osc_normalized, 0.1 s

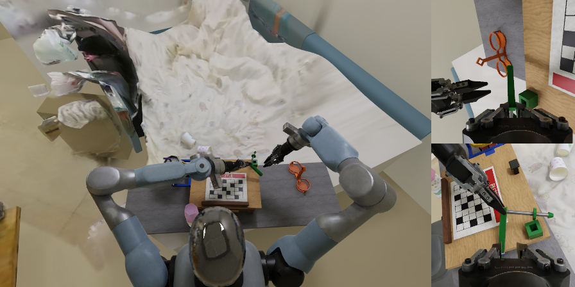R 452 -248 286, -6 55 -84, 91 -31 -26, 25. L 460 -176 276, 32 -78 -53, 13 59 -80, 12. Camera -92 0 1296, 56 -2 -83, -5 -100 -2

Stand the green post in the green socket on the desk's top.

[0.034, -0.104, 0.037, -0.010, -0.062, -0.150, 0.39, 0.015, -0.024, 0.027, 0.053, -0.118, -0.160, 1.00]
